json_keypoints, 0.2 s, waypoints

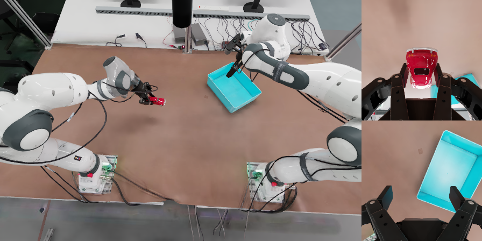R 486 -249 362, 12 17 -98, 83 -56 1, 88. L 385 198 195, -2 -44 -90, 100 -8 2, 45. Camera -153 9 1127, 40 1 -92, 4 -100 1
{"right": {"points": [471.4, -269.7, 479.3, 441.6, -219.2, 361.6, 530.7, -279.6, 362.4]}, "left": {"points": [386.7, 250.4, 303.2, 417.2, 195.4, 195.9, 352.5, 200.6, 194.6]}}

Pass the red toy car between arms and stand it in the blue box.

{"right": {"points": [454.5, -214.1, 457.9, 415.2, -163.2, 343.2, 516.9, -198.3, 343.2]}, "left": {"points": [423.7, 161.3, 298.9, 434.2, 108.0, 191.2, 409.8, 108.6, 191.3]}}
